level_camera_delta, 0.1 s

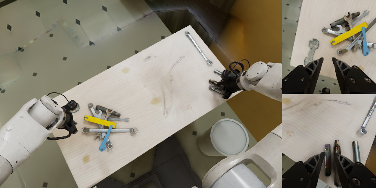R 368 938 356, -35 92 20, 48 0 88, 27. L -299 885 183, 5 99 11, 72 4 -69, 27. Camera 972, 0 95 33, 100 0 0

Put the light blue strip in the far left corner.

R498468499500499500501 L568500477505485495497
